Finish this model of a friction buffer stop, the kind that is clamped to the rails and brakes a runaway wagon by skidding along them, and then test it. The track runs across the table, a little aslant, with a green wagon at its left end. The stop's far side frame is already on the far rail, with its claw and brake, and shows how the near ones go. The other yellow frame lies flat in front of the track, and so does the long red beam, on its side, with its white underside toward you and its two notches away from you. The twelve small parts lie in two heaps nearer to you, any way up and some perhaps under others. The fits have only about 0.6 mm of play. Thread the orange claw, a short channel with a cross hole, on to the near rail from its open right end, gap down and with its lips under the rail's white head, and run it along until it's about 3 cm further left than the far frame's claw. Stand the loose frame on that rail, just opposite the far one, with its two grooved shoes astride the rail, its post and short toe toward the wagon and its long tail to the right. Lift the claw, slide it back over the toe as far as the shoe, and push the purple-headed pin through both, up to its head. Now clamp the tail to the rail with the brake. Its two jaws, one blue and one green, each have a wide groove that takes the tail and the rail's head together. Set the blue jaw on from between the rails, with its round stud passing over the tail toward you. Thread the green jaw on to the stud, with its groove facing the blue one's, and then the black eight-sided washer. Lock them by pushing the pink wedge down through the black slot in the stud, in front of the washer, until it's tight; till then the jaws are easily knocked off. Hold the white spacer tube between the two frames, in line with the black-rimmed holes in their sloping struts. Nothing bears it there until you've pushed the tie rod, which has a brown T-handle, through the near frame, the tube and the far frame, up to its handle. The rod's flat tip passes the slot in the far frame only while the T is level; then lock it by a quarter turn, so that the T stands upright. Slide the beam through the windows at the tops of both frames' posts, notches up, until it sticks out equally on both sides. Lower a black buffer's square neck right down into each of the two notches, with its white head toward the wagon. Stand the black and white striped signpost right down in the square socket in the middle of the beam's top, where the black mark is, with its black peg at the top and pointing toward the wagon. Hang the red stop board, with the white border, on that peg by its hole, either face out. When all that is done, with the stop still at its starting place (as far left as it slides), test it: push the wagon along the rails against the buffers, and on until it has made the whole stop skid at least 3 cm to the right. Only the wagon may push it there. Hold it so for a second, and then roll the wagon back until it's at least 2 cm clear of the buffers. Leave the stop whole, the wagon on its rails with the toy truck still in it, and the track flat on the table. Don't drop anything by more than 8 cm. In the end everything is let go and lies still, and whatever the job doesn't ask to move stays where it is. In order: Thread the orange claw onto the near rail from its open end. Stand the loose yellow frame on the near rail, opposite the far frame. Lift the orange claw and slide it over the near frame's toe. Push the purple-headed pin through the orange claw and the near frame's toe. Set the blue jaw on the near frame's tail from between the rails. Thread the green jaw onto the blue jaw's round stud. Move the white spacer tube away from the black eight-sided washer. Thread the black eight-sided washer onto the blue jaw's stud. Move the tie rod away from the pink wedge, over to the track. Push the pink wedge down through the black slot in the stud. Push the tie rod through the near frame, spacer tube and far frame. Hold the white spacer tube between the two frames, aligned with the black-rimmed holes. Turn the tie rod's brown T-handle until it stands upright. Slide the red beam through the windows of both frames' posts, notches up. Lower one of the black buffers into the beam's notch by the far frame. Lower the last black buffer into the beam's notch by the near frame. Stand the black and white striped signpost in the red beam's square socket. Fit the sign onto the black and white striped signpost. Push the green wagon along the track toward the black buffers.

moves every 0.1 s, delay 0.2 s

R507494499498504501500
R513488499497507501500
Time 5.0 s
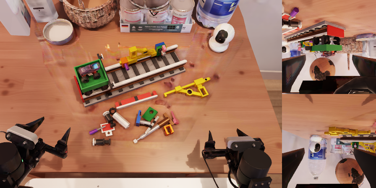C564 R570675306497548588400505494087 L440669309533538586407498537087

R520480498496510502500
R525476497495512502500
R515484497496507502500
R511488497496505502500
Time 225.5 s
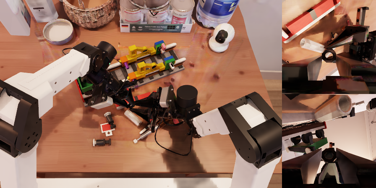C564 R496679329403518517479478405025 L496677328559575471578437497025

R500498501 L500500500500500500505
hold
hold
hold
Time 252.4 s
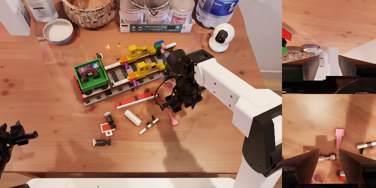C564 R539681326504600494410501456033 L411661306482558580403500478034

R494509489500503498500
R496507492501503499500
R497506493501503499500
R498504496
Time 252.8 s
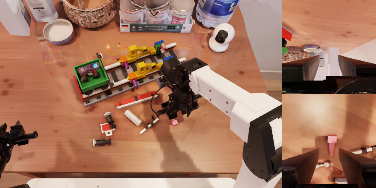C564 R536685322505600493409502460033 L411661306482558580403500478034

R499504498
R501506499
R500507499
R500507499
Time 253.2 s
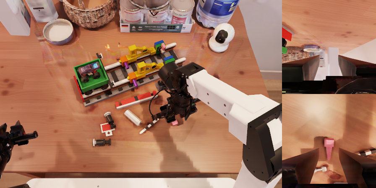C564 R535687320505600493408502461033 L411661306482558580403500478034

R500505499
R501503500
hold
hold
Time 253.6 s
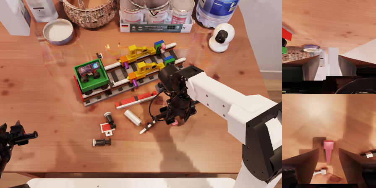C564 R535689320505600494408502461033 L411661306482558580403500478034

hold
R501506499501501500500
R501511499501502501500
R501512501
R501511502
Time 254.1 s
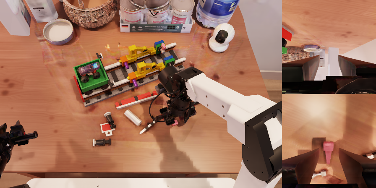C564 R535690319505600494408502462033 L411661306482558580403500478034

R500510501
R500509500
R500506500500500500475
R500502500500500500475
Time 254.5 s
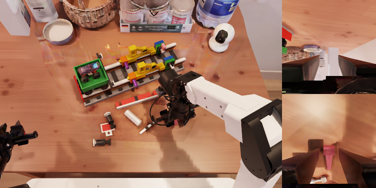C564 R536695319504600494407502463033 L411661306482558580403500478034

R500500500501500500487
R500500500501500500491
R500500500500500500491
R500500500500500500491
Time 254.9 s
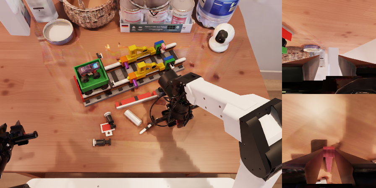C564 R536696319504600494407502463019 L411661306482558580403500478034

R500493500
R500486500
R500479499
R500476499
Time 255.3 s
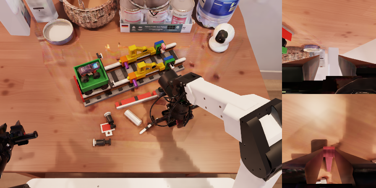C564 R536695319504600494407502463019 L411661306482558580403500478034

R500480498
R501485499
R501492499
R500495499
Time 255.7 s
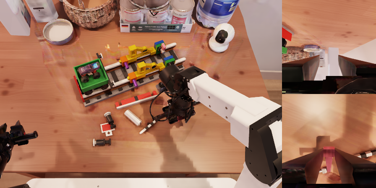C564 R536687319504600495407502462019 L411661306482558580403500478034

R500497500
R500497500
R500497500
R500498500
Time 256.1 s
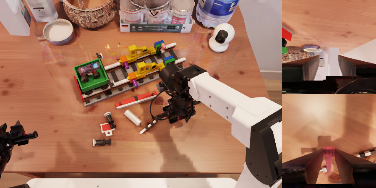C564 R536686319504600494407502462019 L411661306482558580403500478034

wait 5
R502494497500504500490
R505489494500508500490
R509496490499514501490
R512506487498518501490
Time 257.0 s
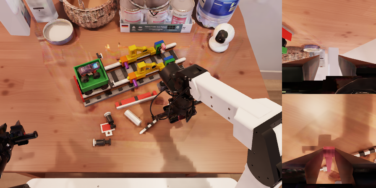C564 R536684318504600495406502465019 L411661306482558580403500478034

R509516490498516501490
R504518495500511501490
R502517498500508501490
R501512499500505501490
